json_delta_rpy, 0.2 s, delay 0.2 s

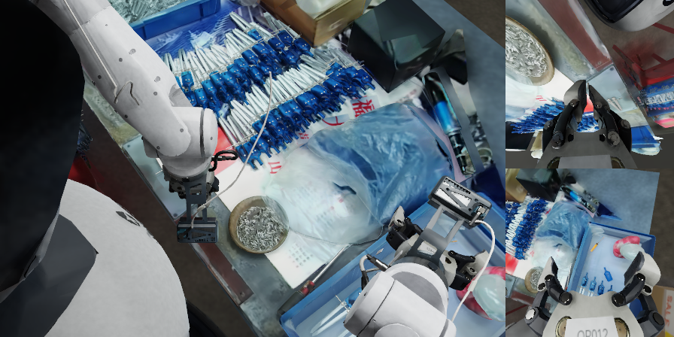R 458 -244 220, 80 12 -58, 13 -99 -3, 126. L 292 123 47, 1 0 -100, -72 70 -1, 2. Camera 70 -240 949, 34 33 -88, 70 -72 0

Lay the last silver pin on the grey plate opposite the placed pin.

{"left": {"position": {"x": -3.7, "y": 14.0, "z": 0.6}, "rotation": {"roll": 0.5, "pitch": -0.4, "yaw": -7.8}, "grip": 0.00}}
